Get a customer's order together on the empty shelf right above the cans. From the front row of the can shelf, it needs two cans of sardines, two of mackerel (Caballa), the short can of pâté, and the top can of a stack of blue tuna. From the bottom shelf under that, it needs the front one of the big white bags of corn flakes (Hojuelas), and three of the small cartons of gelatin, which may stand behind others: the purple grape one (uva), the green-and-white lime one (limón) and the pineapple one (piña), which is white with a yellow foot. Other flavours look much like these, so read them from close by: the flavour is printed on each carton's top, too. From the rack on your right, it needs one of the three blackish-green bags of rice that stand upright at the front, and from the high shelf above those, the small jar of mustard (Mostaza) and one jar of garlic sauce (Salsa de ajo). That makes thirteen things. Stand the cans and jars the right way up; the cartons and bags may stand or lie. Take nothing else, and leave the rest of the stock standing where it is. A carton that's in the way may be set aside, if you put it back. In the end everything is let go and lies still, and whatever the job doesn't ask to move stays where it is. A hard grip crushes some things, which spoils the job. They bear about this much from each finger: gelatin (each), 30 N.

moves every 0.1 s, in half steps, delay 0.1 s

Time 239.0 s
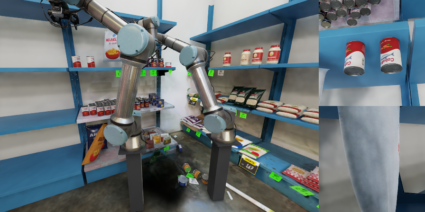C515 R418423558408512537461477411015 L361437479475553581404500471066

R472526531499508496490
R472526531499508496490
R474528530499506496490
R473530528499506496490
R475532527499506496490
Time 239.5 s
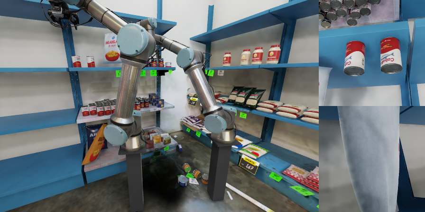C515 R414426562410514540457478412014 L361437479475553581404500471066

R476534526
R475534524
R478536522
R481536518
R486534514500502500490
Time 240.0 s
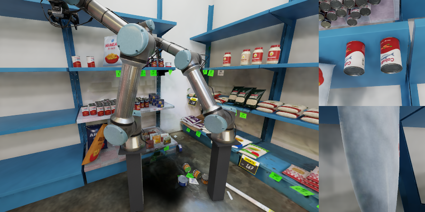C515 R411430565410515542456479413014 L361437479475553581404500471066

R489534512
R490528509
R493520507
R496514505499502498540
R496512505499502498540
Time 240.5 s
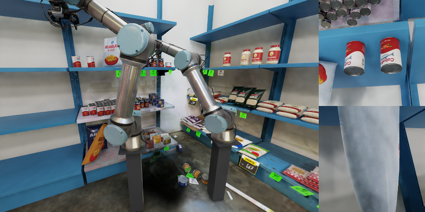C515 R410433567411514543455479413014 L361437479475553581404500471066

R496512505499502498540
R497510502499502498540
R497508502499500498540
R498504501499500498525
R500502500500500500510
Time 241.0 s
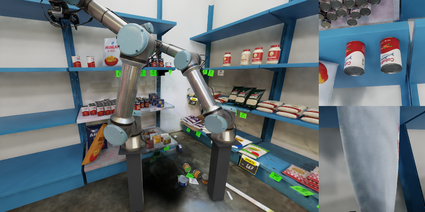C515 R409435567411515543454479414052 L361437479475553581404500471066

R500498500500500500506
R502494499
R502494499
R502494499
hold
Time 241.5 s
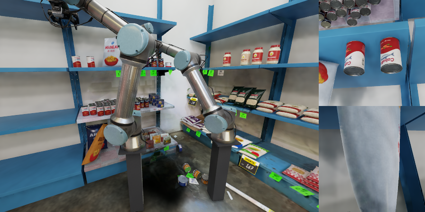C515 R409435567411516543454479414060 L361437479475553581404500471066

hold
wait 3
R516490494
R529478490
R554456488
R579436488
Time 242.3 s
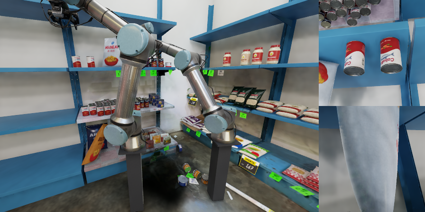C515 R410434567411515543454478414060 L361437479475553581404500471066

R594424497
R604418504498500501500
R600424512
R590430516
R565450514
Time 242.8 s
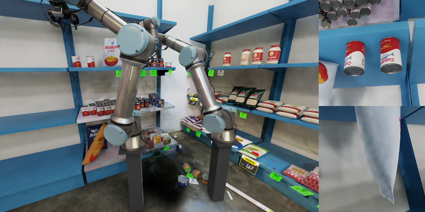C515 R425422567411515543454478414060 L361437479475553581404500471066

R543468510
R527478504
R514486500
R509490499
R506494498
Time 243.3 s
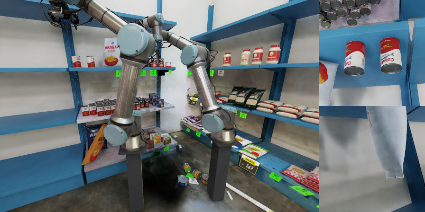C515 R429419568411516543454477414060 L361437479475553581404500471066

R504494499
R502496499
hold
hold
hold
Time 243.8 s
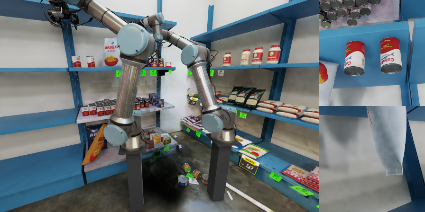C515 R430418568411515543454478414060 L361437479475553581404500471066

hold
hold
hold
hold
hold
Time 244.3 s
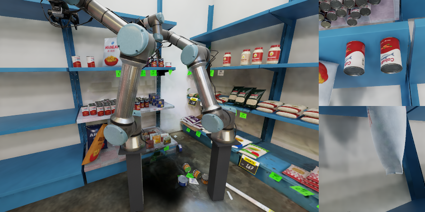C515 R430418568411515543454478414060 L361437479475553581404500471066

hold
hold
hold
hold
hold
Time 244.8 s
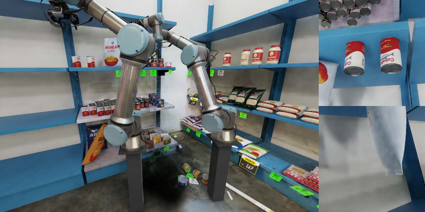C515 R430418568411515543454478414060 L361437479475553581404500471066

done
